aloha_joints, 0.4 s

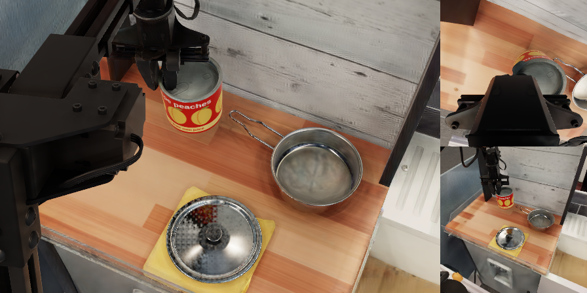R joints 19 26 -4 -1 69 -4, 346 124 100, 0 -2 -100, 41 -91 2, 7. Camera 1 -121 621, 48 25 -84, 46 -89 0
[0.332, 0.452, -0.078, -0.018, 1.204, -0.065, 0.15]

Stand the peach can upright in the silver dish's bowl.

[0.056, 0.356, -0.024, -0.018, 1.222, -0.334, 0.00]
